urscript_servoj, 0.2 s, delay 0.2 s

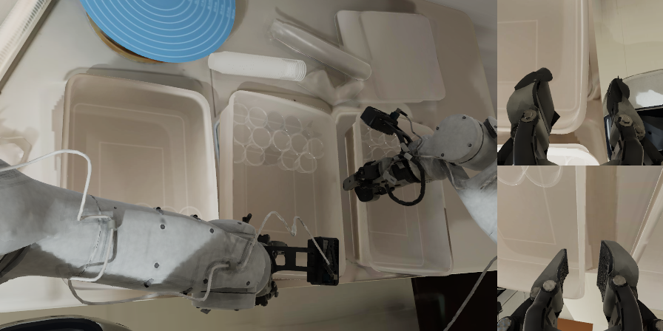R joints -25 -8 15 -82 8 6 73, 339 -495 98, -2 17 -98, -14 -98 -17, 30. L joints 17 -97 18 -88 31 5 -30, 198 -275 106, -3 -71 -70, -99 14 -10, 51. Camera 165 199 851, 24 -51 -83, -15 -86 49
servoj([-0.4416, -0.1428, 0.2648, -1.4306, 0.1456, 0.1111, 1.2664]) # right
rq_move(192) # right
servoj([0.2885, -1.6956, 0.3122, -1.5294, 0.5477, 0.0906, -0.5193]) # left
rq_move(146) # left

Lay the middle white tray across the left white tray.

servoj([-0.4986, -0.2200, 0.2248, -1.3609, 0.1444, 0.0982, 1.1689]) # right
rq_move(191) # right
servoj([0.3756, -1.7768, 0.3722, -1.3397, 0.5845, 0.0481, -0.4327]) # left
rq_move(149) # left
